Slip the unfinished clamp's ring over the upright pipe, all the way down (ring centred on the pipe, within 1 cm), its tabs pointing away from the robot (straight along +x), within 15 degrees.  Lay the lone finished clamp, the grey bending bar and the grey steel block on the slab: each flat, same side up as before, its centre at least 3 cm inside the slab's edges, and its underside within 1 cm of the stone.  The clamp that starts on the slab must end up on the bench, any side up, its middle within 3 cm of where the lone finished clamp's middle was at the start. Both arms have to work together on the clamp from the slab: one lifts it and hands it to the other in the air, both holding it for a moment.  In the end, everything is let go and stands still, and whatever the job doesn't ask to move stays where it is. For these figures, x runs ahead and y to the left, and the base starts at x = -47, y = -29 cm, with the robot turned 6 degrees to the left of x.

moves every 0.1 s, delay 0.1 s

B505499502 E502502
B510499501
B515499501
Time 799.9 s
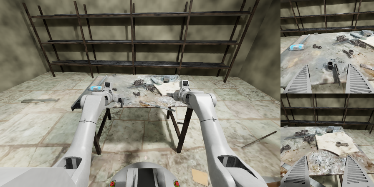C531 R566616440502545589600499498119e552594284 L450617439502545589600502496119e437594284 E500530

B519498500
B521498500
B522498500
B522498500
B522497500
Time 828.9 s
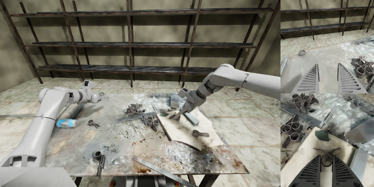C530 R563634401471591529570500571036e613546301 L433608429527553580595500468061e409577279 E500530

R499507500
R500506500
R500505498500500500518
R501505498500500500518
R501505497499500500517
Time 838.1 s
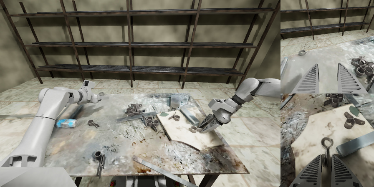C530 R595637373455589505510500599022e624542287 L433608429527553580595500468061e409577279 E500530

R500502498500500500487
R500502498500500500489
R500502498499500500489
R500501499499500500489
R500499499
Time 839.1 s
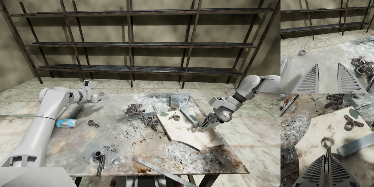C530 R595632372455589504510501599011e625540286 L433608429527553580595500468061e409577279 E500530

R501476502
R501483502e504487498
R502491501e502490499
R501490507
R499495504
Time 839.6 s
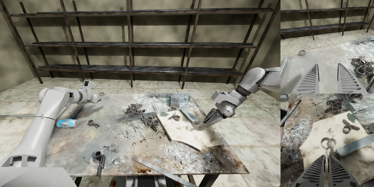C530 R595624372456590503511501599011e627535286 L433608429527553580595500468061e409577279 E500530

R499498502
R499498502
R499498502
R499498501
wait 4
R493499499 L505500494499504500500
R486498498 L511500489498507500500
R471496494500501500490 L523500476497516501500
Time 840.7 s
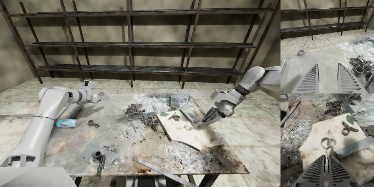C530 R593623373455589504510500599011e627535285 L434608427530554579594499465061e407575279 E500530

R458495492500502500490 L533501466496523502500
R445495488500502500490 L537500456496528504500
R439496487500503500490 L541500451496531505500
R435498485 L543499449496533506500
R435499486499502499490 L542497451497534506500
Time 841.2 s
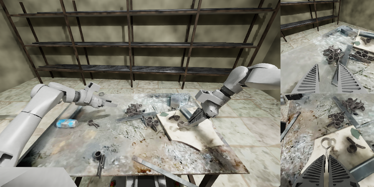C530 R568621369455589507514500599011e628533283 L456610406559561553568498426061e396564279 E500530

R434499486499502499490 L542494453498533506500
R433500486500502500490 L542493454499533506500e494465525
R433500486500502500490 L544492454500533506500e499467529
R434502484 L540489457502533506500
R441503484499501499490 L539489462503530505500
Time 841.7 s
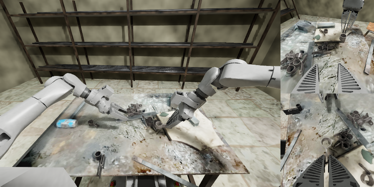C530 R535619364455589510519499598011e624533292 L481612378571570507513496401061e394549290 E500530

R447503485 L534487469503526505500
R463504488 L522487483503518503500e506464525
R476504491499500499490e484511514 L514485495504511501500
R490503494e491509506 L505490502504505501500
R497507492 L503496500e501493503
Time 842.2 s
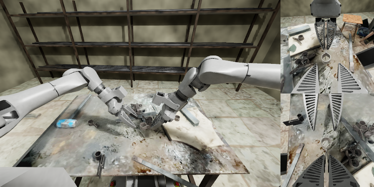C530 R515618361455589511521499598011e615536303 L494610365566574485480498402061e397536302 E500530

R500505495 L501498500
R501503498 L500496502
R501503498 L500497501
R501503498 L501498501
R501502498
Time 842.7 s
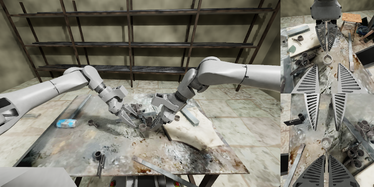C530 R514619360456589510521499598011e615537303 L494610364565574485478499402061e397535302 E500530

hold
hold
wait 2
L503502499
L506505498
L513511495
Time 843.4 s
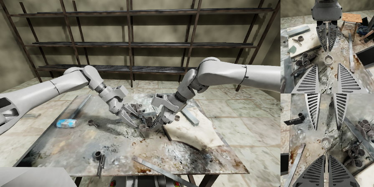C530 R514620359456589510521500598011e614538303 L495610365565574485478500402061e397535303 E500530

L517516493e504495506
L518518493e505494507
L515509500
L513507499
L509508496
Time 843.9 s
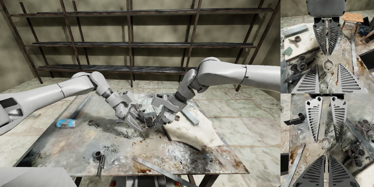C530 R514620359456589510521500598011e614538303 L503616363565574485478500402061e400534305 E500530

L504507497e502493503
L502505498e501490503
L500496504501499500460
L499497503500499500460
L498500500500500500460
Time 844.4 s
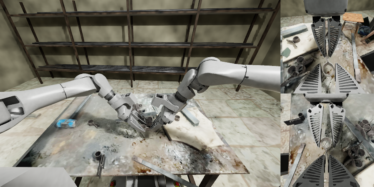C530 R514620359456589510521500598011e614538303 L505618362565574485478499402040e401533306 E500530

L499500499500500500463
L499500499500500500463
L499500499500500500463
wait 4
R501501500500500500529
R501501500500500500529
R501500500500500500524
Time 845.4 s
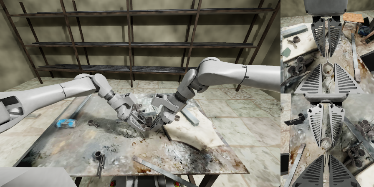C530 R514620359456589510521500598025e615538303 L505618362566574485479499402038e400533306 E500530

hold
hold
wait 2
R503499500 L499500500
R508498499
R514496493500501498500 L492501502
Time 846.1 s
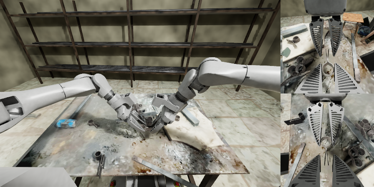C530 R516620359456589509521500598039e615537303 L505618362566574485478499402038e400533306 E500530

R519495488500501497500 L485501503500499500490
R516497472498504492500 L471505503500494501490e485489487
R512499460496507487500 L461509501500490501490e478488478
R502507443494509481504 L454513502501486500490
R495514431493510477500 L453521498500484500490
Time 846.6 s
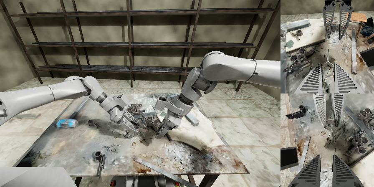C530 R522619347468594509529501596040e614535304 L493621363566574491487499401038e394530300 E500530

R493516430492510475500e448456550 L462530493499486501490
R495516428492512472500e438443553 L473533494499490500490
R502513443495511473500e441444546 L487530495499495500490
R512513461497510475500e447449536 L495527497
R516506484501507482500e463458523 L500518500
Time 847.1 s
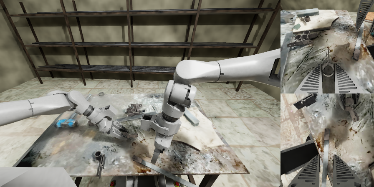C530 R517628321490599497539507592042e600528317 L479634361567575502505499400038e388531290 E500530

R502495507504501494500 L501513500
R497495505 L500507500
Re496483501 L500505500
R501499498e497483501 L500502501501500500519
R498496504 L500501500501500500519
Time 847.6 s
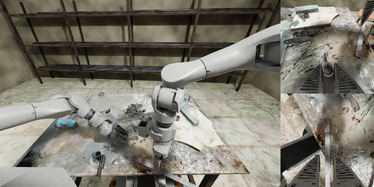C530 R519629319501600498543501590042e592517322 L480639361567575502505499400038e389533291 E500530

L500501500500500500518
hold
R500500498
hold
hold
